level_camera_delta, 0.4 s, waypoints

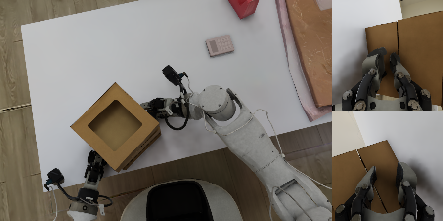R -66 839 190, -85 52 8, 51 85 -13, 37. L -202 827 49, 14 26 96, 29 -93 21, 6. Camera 881, 0 98 22, 100 0 0

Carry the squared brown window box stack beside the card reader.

R492498491500500500501 L509499511500500499499
